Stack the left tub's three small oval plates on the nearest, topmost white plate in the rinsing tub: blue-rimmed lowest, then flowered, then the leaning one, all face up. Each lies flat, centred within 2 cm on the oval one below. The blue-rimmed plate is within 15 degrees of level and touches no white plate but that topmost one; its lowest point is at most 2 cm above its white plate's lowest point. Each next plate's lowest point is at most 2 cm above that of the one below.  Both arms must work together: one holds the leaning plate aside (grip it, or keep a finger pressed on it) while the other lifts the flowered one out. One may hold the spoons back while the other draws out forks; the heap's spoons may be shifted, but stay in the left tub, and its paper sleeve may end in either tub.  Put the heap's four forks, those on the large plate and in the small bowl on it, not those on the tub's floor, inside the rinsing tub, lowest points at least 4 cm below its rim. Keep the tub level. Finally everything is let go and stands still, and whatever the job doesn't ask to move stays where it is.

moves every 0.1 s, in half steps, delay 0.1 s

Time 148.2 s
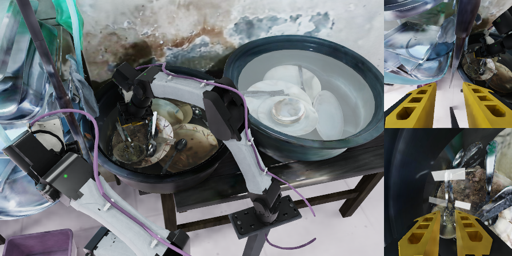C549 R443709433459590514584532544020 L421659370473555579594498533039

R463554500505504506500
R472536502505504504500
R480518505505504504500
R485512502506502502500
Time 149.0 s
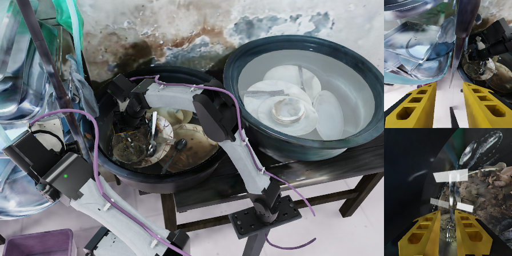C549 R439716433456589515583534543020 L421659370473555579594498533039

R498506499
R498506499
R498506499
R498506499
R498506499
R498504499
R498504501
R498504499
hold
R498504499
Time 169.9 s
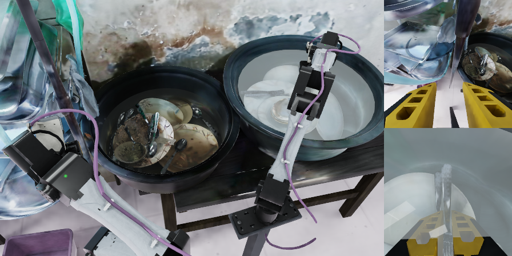C549 R615715505505583555600500492009 L421659370473555579594498533039

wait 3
R499500502
R500504500
R500506500500500500514
R498510499498500499514
R499508498498500501509
R497508495
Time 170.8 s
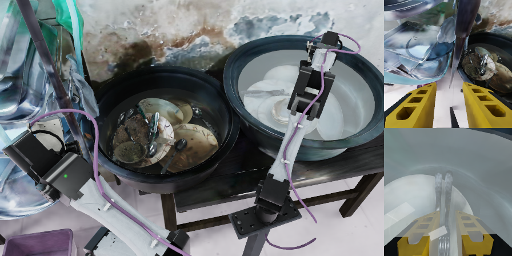C549 R615714505505583556600499492022 L421659370473555579594498533039

R496490491
R494474486
R492440477
R490406468
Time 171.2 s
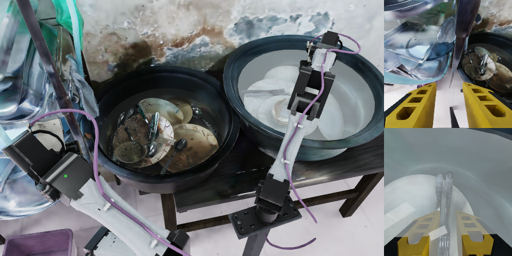C549 R615714505505583555600500492022 L421659370473555579594498533039

R490360455498504499509
R486330442499508498509
R473316428496510499516
R464312417494512498511
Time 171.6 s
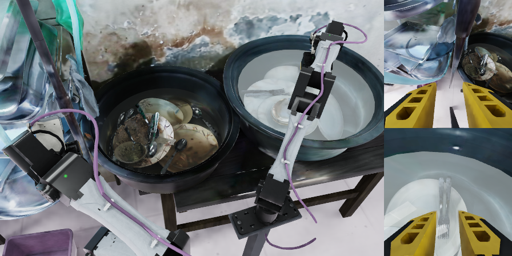C549 R614698502505583556600499492036 L421659370473555579594498533039

R447324387489514501518
R431352357482516505513
R419406333477518508518
R414432329484518506512
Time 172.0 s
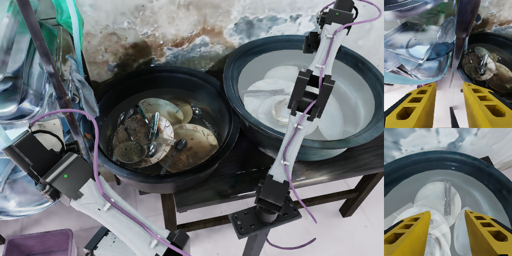C549 R609673488508583555599499487059 L421659370473555579594498533039

R410460328487516502516
R419464348499514498511
R428472360501514496516
R431480364501514496511
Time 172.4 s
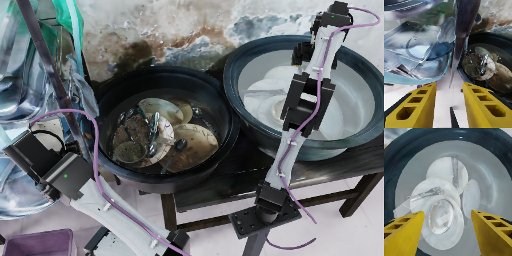C549 R594671461506588548599503483081 L421659370473555579594498533039

R440482383501514496511
R449484396501514496506
R465488425499512496500
R478494446497510497500
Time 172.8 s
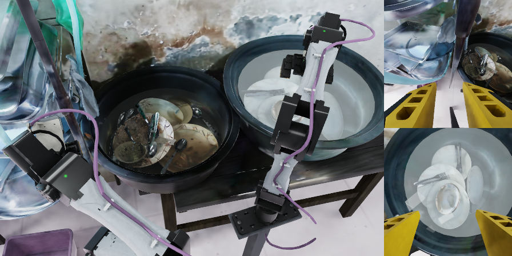C549 R585668446508587549598503480091 L421659370473555579594498533039

R488512463497508497500
R490528468494508498500
R493522473497508497500
R497500482502506494500
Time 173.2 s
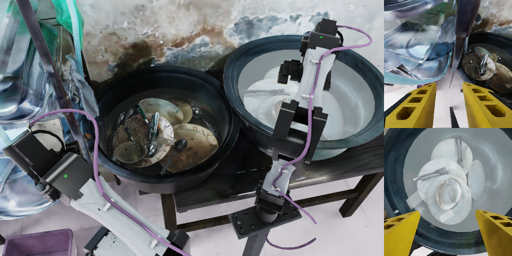C549 R584672443507589546598503478091 L421659370473555579594498533039

R498488487504506493500
R496486486504506493500
R494488484502506494500
R495488482502506494500
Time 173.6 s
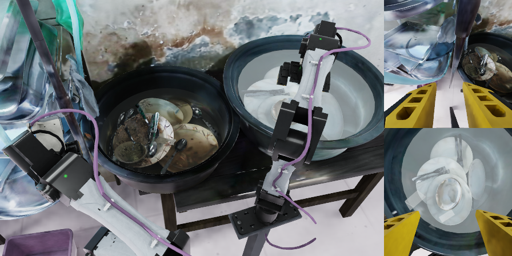C549 R584672444508588547598503478091 L421659370473555579594498533039

R497488482502506494500
R497488482502506494500
R497488482502506494500
R495488482502504494500
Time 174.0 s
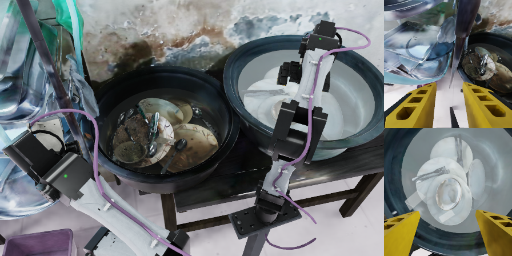C549 R584672444508588547598503478091 L421659370473555579594498533039

R495488482502504494500
R495488482501504496500
R495488482501504496500
R495488482502504494500
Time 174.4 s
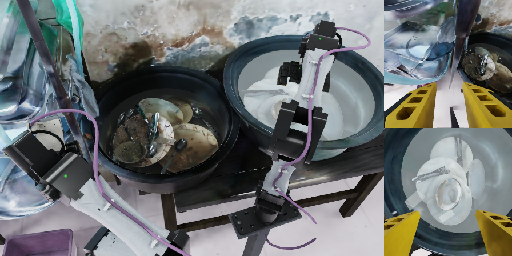C549 R584672444508588547598503478091 L421659370473555579594498533039

R497488480502506494500
R497488480502506494500
R495488482501504496500
R495488482501504496500
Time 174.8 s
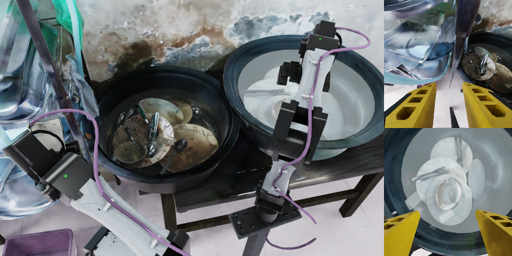C549 R584672444508588547598503478091 L421659370473555579594498533039

R495488482502504494500
R497488482502506494500
R497488480502506494500
R495488482501504496500
R495488482501504496500
done
